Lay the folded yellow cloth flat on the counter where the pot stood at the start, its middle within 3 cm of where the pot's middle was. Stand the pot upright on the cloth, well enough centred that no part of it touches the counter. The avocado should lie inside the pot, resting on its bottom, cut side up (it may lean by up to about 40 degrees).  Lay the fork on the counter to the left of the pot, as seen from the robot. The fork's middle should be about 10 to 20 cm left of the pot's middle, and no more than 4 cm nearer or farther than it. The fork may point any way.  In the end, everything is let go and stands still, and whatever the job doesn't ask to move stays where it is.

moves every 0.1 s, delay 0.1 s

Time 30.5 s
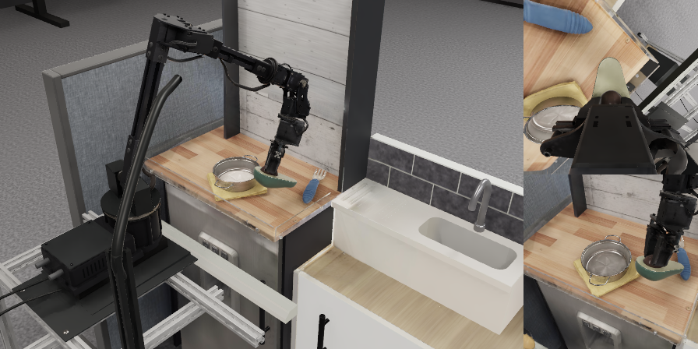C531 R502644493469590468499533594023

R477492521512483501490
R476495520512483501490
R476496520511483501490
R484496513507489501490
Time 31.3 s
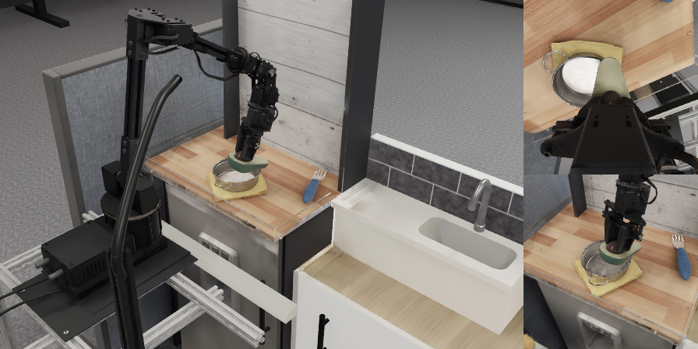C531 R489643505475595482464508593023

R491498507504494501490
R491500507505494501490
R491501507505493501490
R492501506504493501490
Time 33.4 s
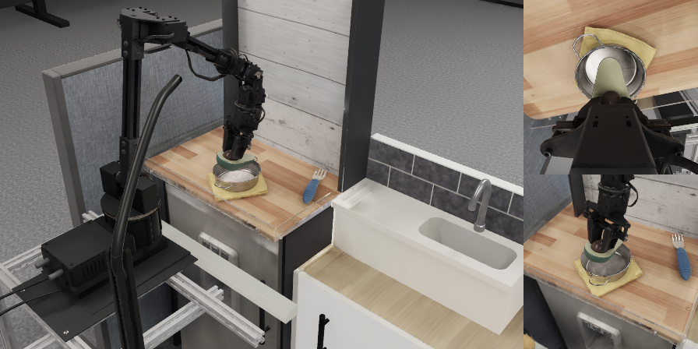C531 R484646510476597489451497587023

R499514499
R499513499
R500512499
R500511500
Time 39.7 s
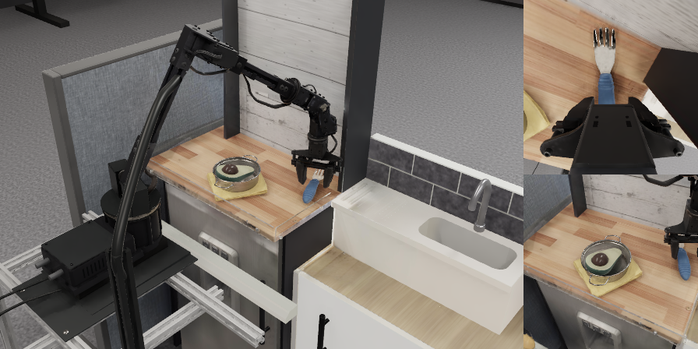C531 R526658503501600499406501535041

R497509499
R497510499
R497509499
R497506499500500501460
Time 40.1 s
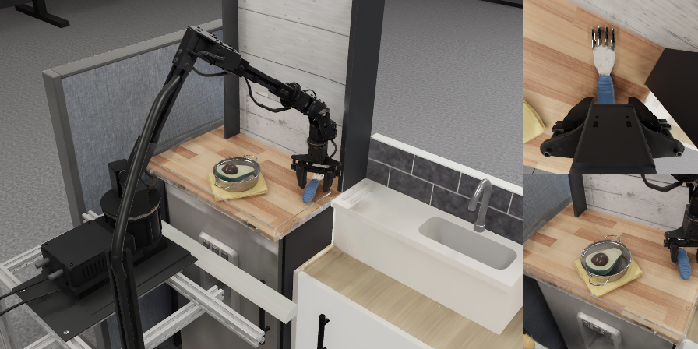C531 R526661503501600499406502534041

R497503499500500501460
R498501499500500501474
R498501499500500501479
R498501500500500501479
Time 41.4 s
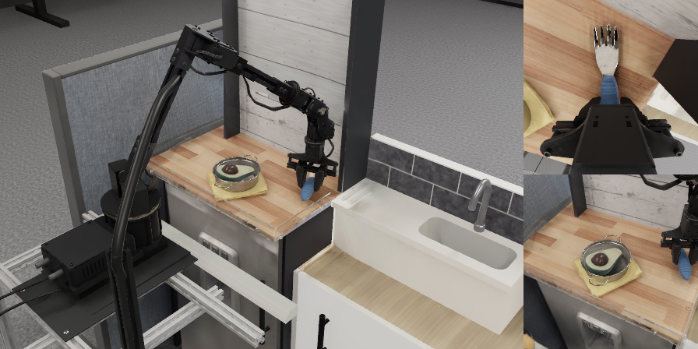C531 R523655501497600498406498535022

R473464518
R467480521501497498490
R468489519500497499490
R469492517
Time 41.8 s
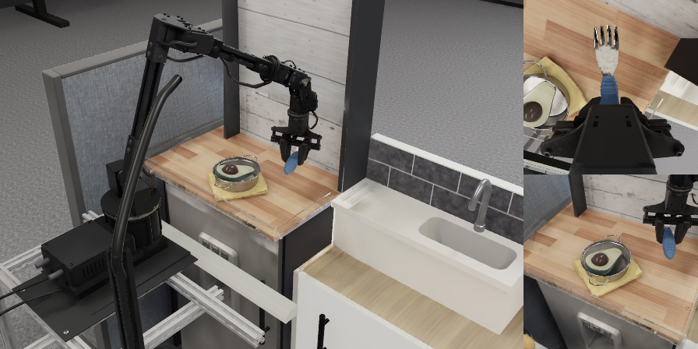C531 R513646506497600498407498537022

R467493517501498498490
R468494517501497498490
R468494518501497497490
R466495519501498497490
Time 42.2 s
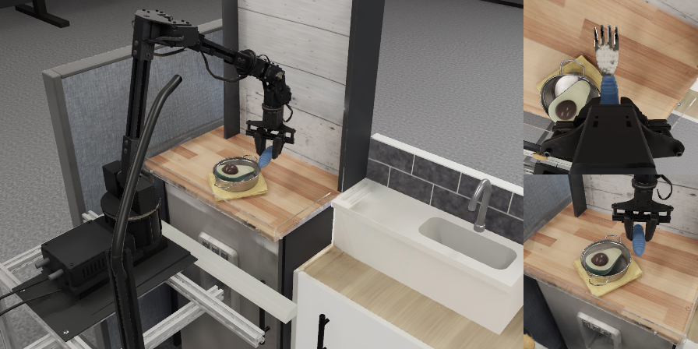C531 R501646511496600497407497537022

R467495518501497498490
R466496518501497498490
R465496518501498498490
R466496518502497498490
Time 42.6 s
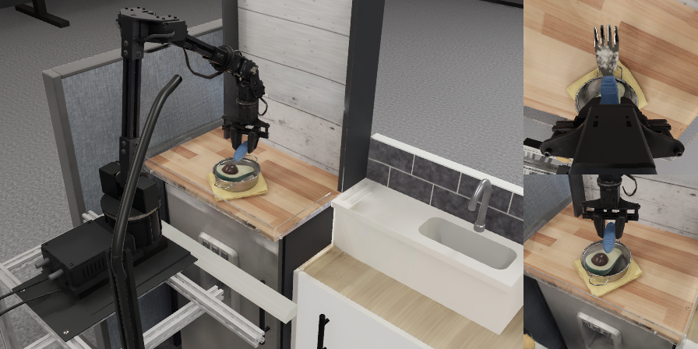C531 R487646517496600497408498538022

R467495519502496498490
R465495518501497498490
R466496517501497499490
R466502517502496498490
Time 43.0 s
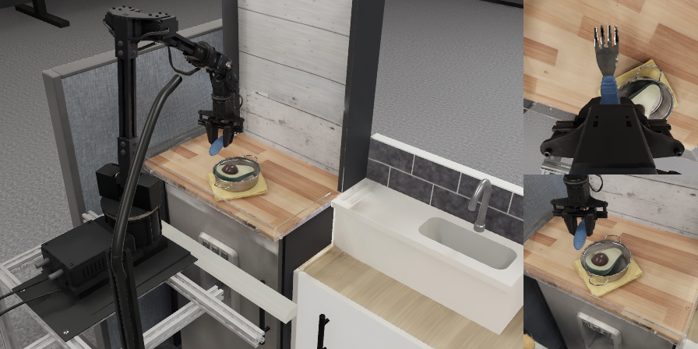C531 R476646523497600497408498538022

R465508516502497498490
R466510514501497499490
R475517511500497499490
R484520508
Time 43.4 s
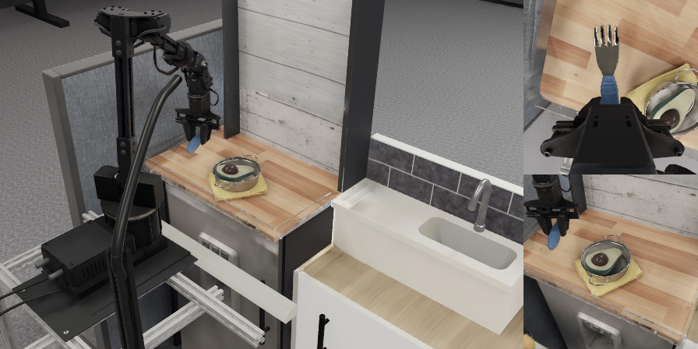C531 R465648528499600500407499537022

R489522504
R492518503
R494513504
R496511502
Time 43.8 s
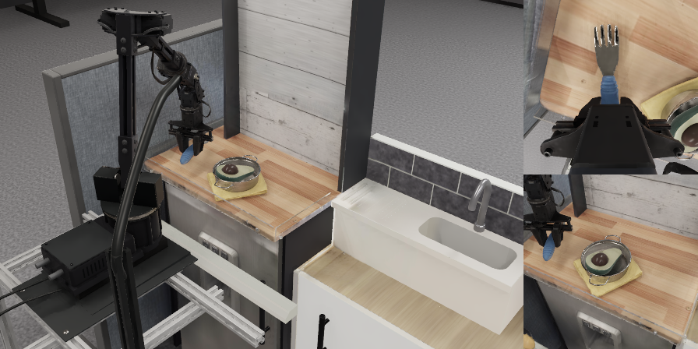C531 R461656529499600499407500536022

R498509502
R499507502
R499507503
R499507502
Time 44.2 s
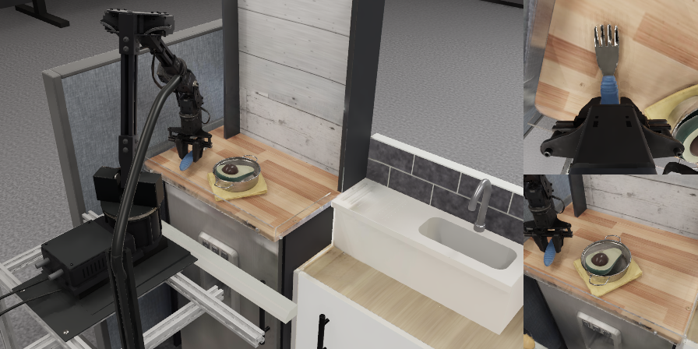C531 R461659530500600499407500536022

R499507502
R499505502
R498502502501499499514
R498499502501499499513
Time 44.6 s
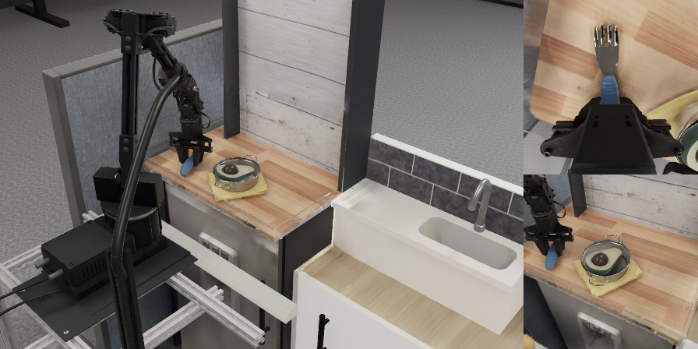C531 R461662529500600499407500536022

R499498502501499500510
R499499503
R499499503
R500498502
R500498502
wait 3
R500489502
R501480503
R500477501
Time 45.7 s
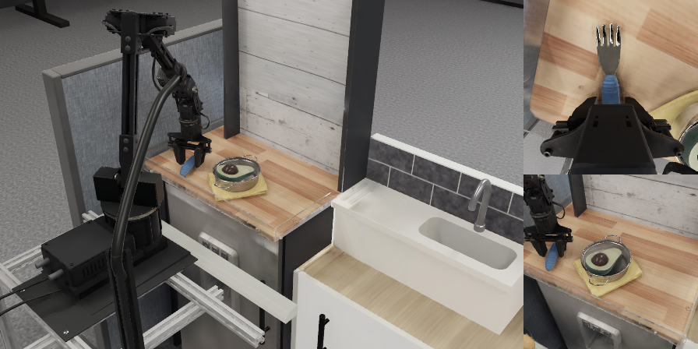C531 R460661529499600497406500535033

R501476502
R497465497
R493453493
R495465496
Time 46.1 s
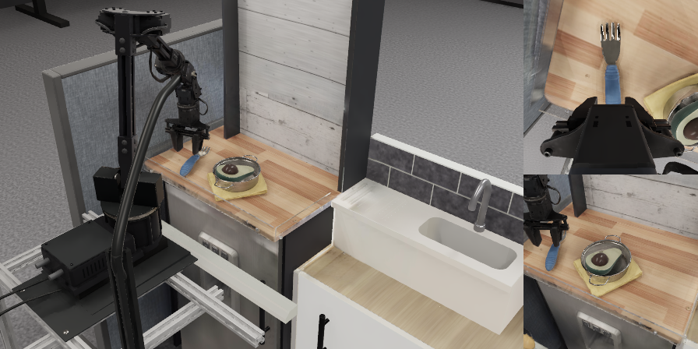C531 R459651528498600496407499536033

R499485500
R501497499
R501499498
hold
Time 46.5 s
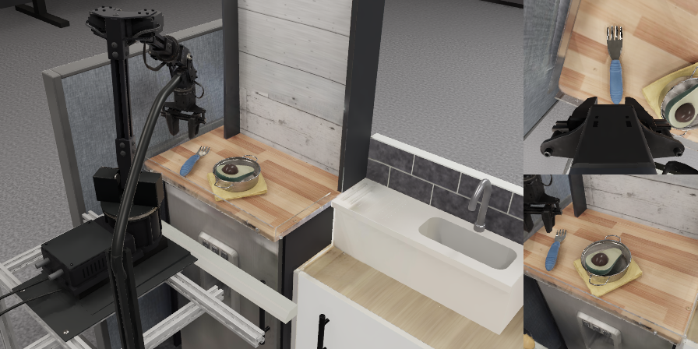C531 R458644529498600500407498536033

hold
hold
hold
hold
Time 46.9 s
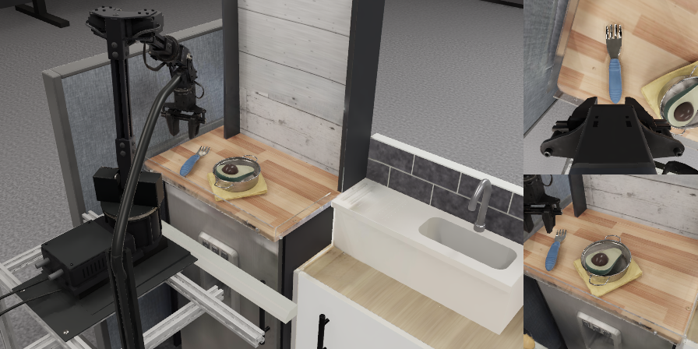C531 R458644528499600499406499535033

hold
hold
hold
hold
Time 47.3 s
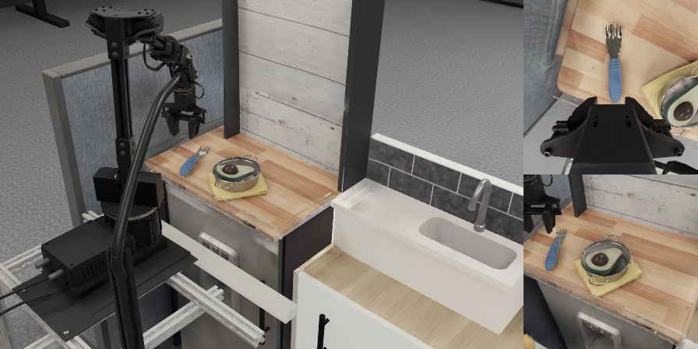C531 R458644528499600499406499535033

hold
hold
hold
hold
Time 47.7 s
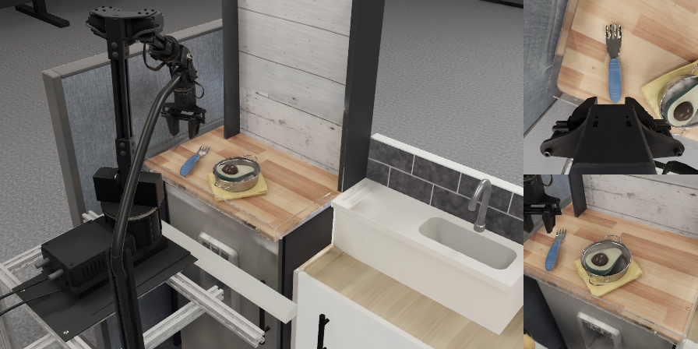C531 R458644528499600499406499535033

hold
hold
hold
hold
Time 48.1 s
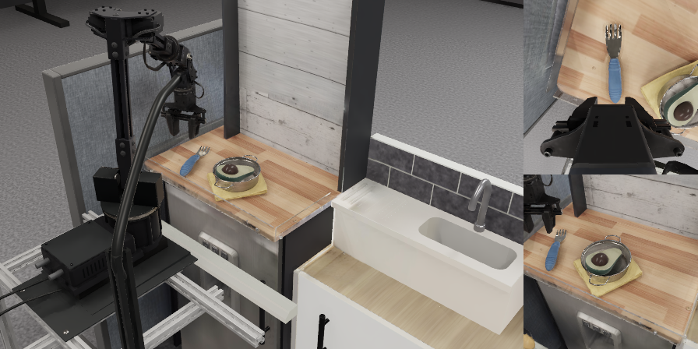C531 R458644528499600499406499535033

done
